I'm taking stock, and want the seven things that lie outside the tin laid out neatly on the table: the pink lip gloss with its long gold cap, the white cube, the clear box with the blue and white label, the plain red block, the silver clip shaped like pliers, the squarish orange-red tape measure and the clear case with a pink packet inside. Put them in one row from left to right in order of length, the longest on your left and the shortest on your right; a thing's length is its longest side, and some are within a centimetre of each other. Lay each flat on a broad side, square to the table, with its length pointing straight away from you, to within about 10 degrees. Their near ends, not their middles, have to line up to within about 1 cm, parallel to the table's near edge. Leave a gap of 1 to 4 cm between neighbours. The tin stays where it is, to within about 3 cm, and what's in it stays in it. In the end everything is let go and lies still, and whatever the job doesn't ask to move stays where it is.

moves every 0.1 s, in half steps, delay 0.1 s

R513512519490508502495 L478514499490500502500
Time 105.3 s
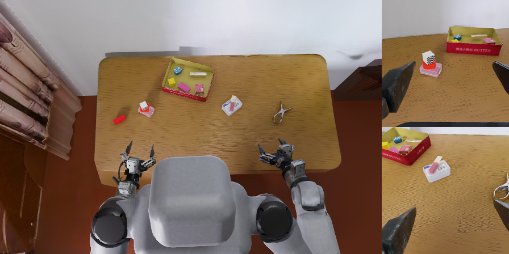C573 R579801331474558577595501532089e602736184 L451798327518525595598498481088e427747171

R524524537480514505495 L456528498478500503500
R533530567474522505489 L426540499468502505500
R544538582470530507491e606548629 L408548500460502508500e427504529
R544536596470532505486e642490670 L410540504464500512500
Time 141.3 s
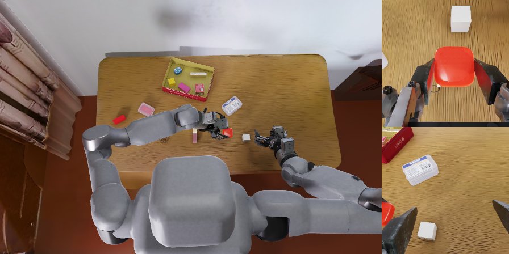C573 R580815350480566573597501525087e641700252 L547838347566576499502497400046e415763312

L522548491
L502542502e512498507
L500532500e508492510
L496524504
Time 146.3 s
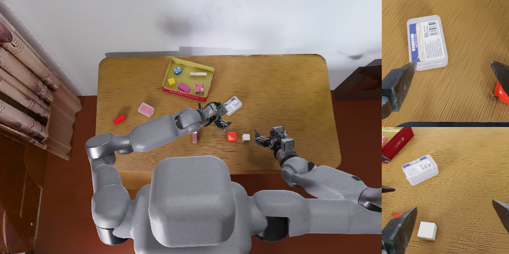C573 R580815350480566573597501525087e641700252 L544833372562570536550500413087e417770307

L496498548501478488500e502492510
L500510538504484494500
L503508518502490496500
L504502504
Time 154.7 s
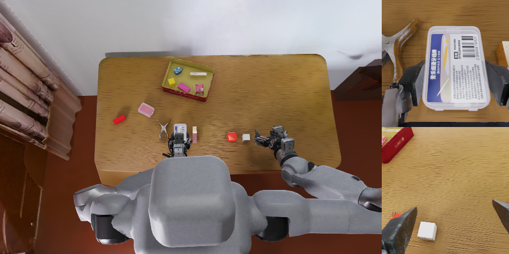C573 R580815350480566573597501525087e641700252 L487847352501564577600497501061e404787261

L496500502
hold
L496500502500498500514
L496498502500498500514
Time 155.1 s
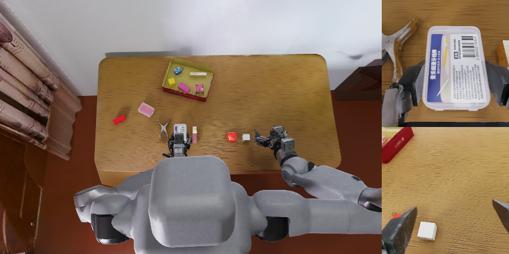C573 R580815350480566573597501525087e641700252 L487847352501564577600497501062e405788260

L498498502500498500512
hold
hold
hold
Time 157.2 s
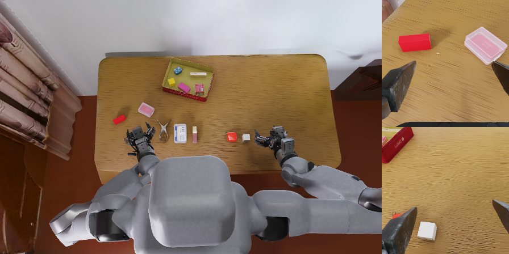C573 R580815350480566573597501525087e641700252 L433831356467555577591498541087e392779240

L414504508508484502500
L438510511506488504500
L459516516506492504500
L480510511e514510493
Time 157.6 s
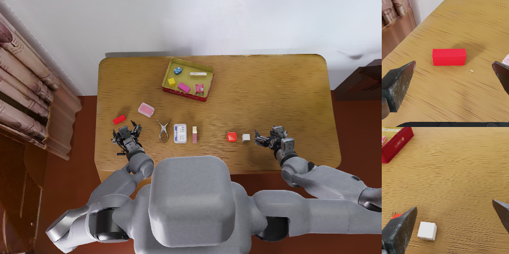C573 R580815350480566573597501525087e641700252 L417833358458551575587498550088e391778235

L492500506e510508494
hold
hold
hold
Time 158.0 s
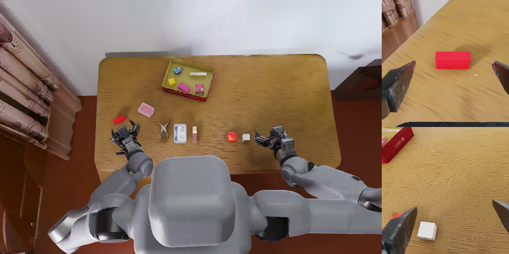C573 R580815350480566573597501525087e641700252 L416833359457549575586498551088e393779235

L493518514
L485538529
L479544531500500500500
L481542529
L483532523
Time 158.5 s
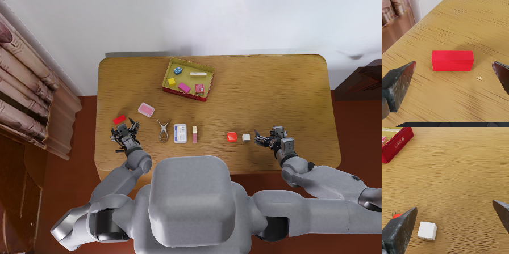C573 R580815350480566573597501525087e641700252 L413840364457549576586497550088e394780237

L487526519
L491520514
L493516512
L496512510
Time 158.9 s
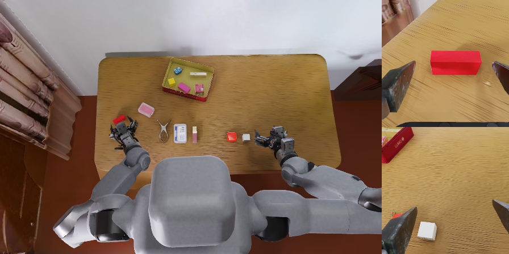C573 R580815350480566573597501525087e641700252 L411845367457549576586497551088e395782239

L498510508
L500506504500502500460
L500504502500502500460
L500502502500500500462e506504496
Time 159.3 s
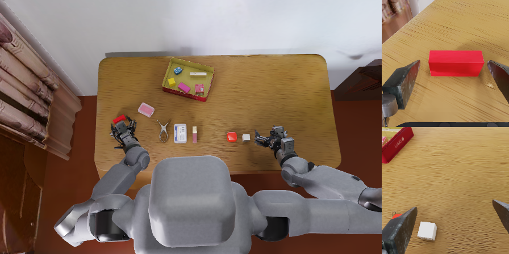C573 R580815350480566573597501525087e641700252 L410846368457549576586497550069e396782240

L500502500500500500481e506504496
L500500500500500500482
L500500498500500500482
hold
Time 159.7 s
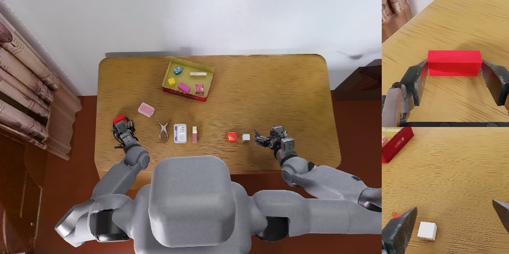C573 R580815350480566573597501525087e641700252 L410846369458549576587497550059e396782239

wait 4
L500480500500500496490
L500456500500502492490
L516430503503506474490
L536418500504508458490
L558430497506508452490
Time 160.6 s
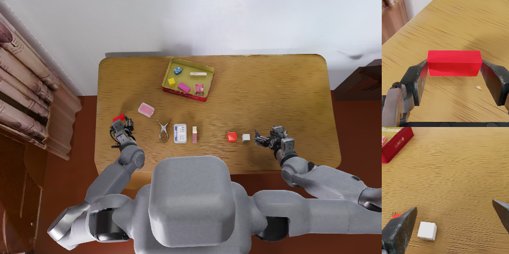C573 R580815350480566573597501525087e641700252 L412839367467556576586486548059e392778236

L574452497504508448490e490482462
L582476490500508446490e504494464
L580482491500506448490
L586492488498504448490
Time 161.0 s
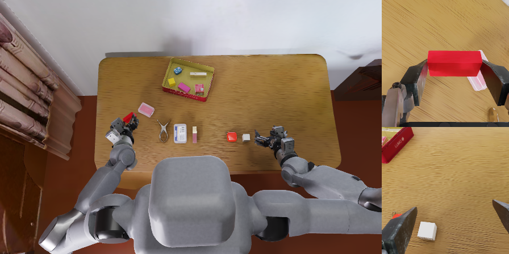C573 R580815350480566573597501525087e641700252 L428831366494563578577453544059e389774230

L588496488494502446490
L594496488490502446490
L596494488488502448490
L604494487484500449490
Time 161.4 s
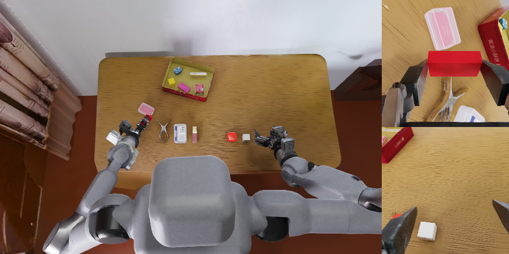C573 R580815350480566573597501525087e641700252 L447831362522565573554430546059e393777226

L606496487480498451490e556544506
L614496489476496455490e567552517
L618496489470496457490
L626494486466494461490
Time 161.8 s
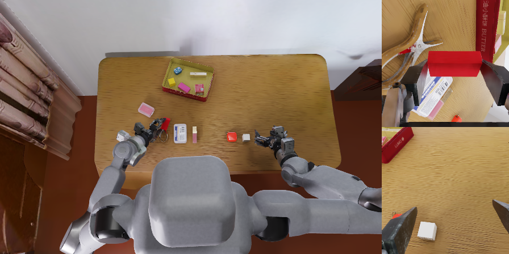C573 R580815350480566573597501525087e641700252 L470832358544565562526425560059e404785228

L626496486462492466490
L631496484459494472490
L628496486457492480490
L632492486453492486490
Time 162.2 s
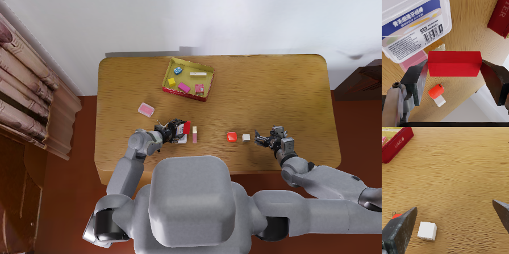C573 R580815350480566573597501525087e641700252 L495833354556570545506443582059e420794239

L633494484452492492490
L626502488452490500490e563508621
L621514485448490506490e556494630
L590538490458494510490
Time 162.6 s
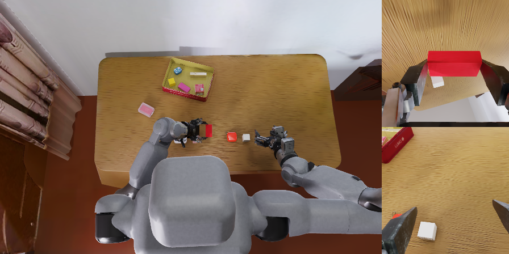C573 R580815350480566573597501525087e641700252 L521834350556580521496477597059e436799258

L566556495468496511490
L526564495476496511490e510488552
L512552499486498507490e486488539
L494544504496500504490
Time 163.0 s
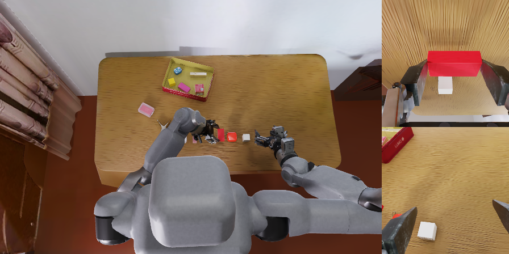C573 R580815350480566573597501525087e641700252 L533843348551586505494497600059e444797272

L498532500
L498524500e477494515
L500518500e469490523
L494510504
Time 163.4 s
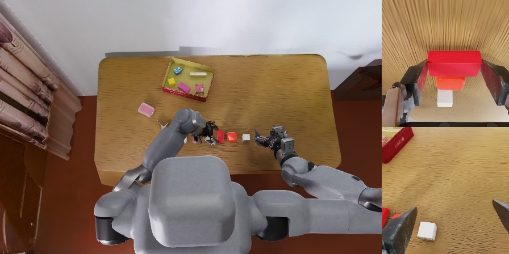C573 R580815350480566573597501525087e641700252 L533849348550586504494499600059e441796275

hold
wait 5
L496500504
L494500508
L496498508498498502515e481490523
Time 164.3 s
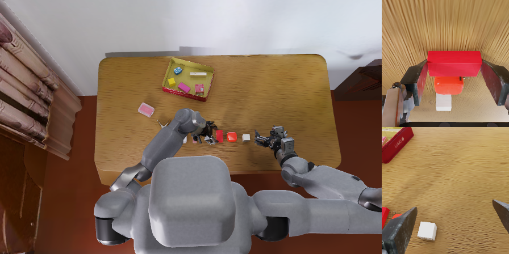C573 R580815350480566573597501525087e641700252 L532850348550587504494498600059e438795277

L498496504498498502515e477488525
L498498504502502502512
hold
hold
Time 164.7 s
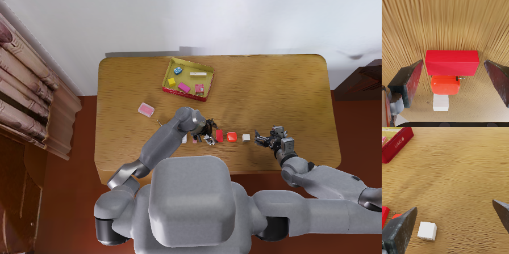C573 R580815350480566573597501525087e641700252 L532850349549587504493499600072e435793280

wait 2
L498476500
L494450502502502502500
L459438520506508508500
L423442533509512514500e431454561
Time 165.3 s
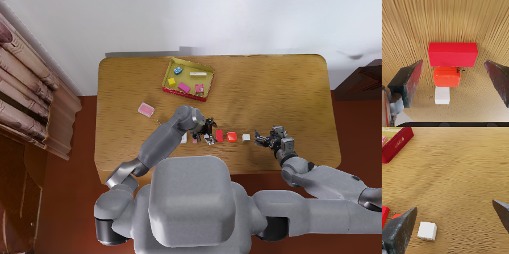C573 R580815350480566573597501525087e641700252 L530844349548588503495499600072e432791283

L394460547509514518500e417444562
L388474545509516518500
L386482545507516518506
L388484543507518520506
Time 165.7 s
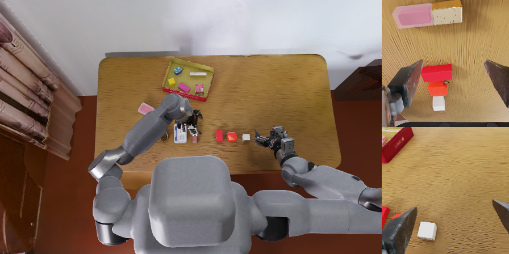C573 R580815350480566573597501525087e641700252 L509837357537593504507493600073e418782293

L386484545507518520507e436438537
L384486543505516518500e431430535
L380486547505516520500
L382486547505516520500
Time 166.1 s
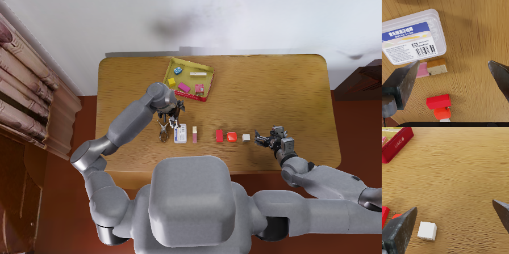C573 R580815350480566573597501525087e641700252 L486833366526597503521491597080e405770299

L384486543503516520500
L380486545503516520500
L384486543501518518500
L386488541501516518500
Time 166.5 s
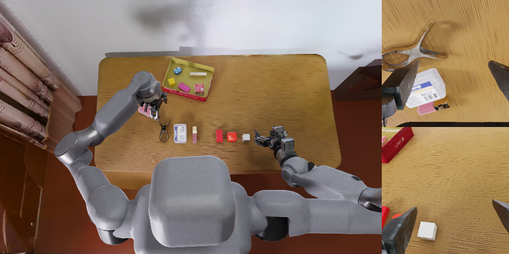C573 R580815350480566573597501525087e641700252 L462830375513599503535493593080e396758303

L401492536501512516500
L421498527501510514500
L449510516498508510500
L466520511498506508500
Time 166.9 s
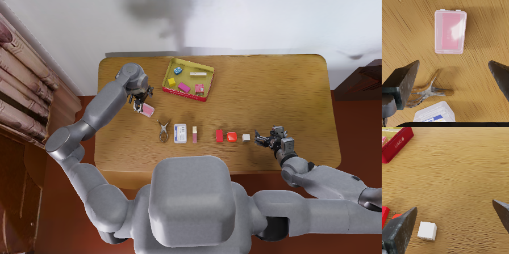C573 R580815350480566573597501525087e641700252 L445829381503600503544496590080e393750305

L484516505
L496506502
hold
hold
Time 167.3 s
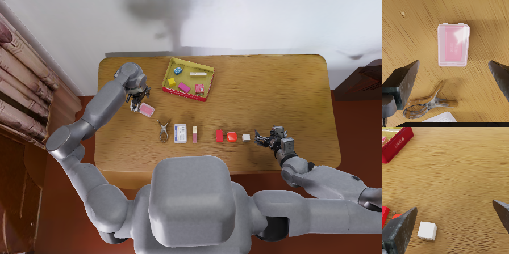C573 R580815350480566573597501525087e641700252 L442831382501600502546498589080e393750306

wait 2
L502526502
L502552502
L500564494
L498558494
L498544496
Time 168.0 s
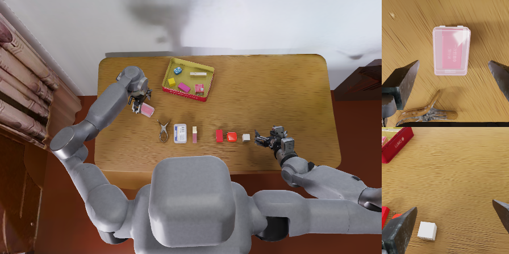C573 R580815350480566573597501525087e641700252 L442840383501600503546497589080e395753306

L498536496
L498528496
L500524496
L500518498
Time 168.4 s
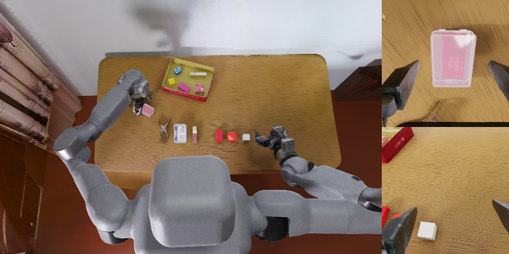C573 R580815350480566573597501525087e641700252 L442847383501600503546497589080e397755306

L500516498
L500510498500500500460
L500506496500500500460
L500502496500500500460
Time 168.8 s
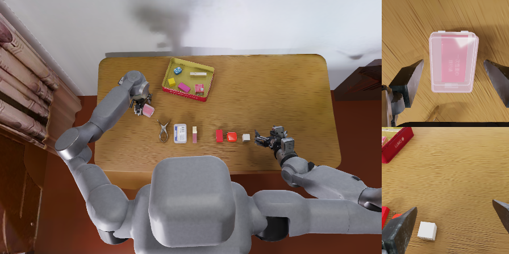C573 R580815350480566573597501525087e641700252 L442849383501600503546497589061e397756306

L500502498500500500478
L498502498500500500481
L498502498500500500481
L498500498500500500481
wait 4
L500480498500502500490
L502458498
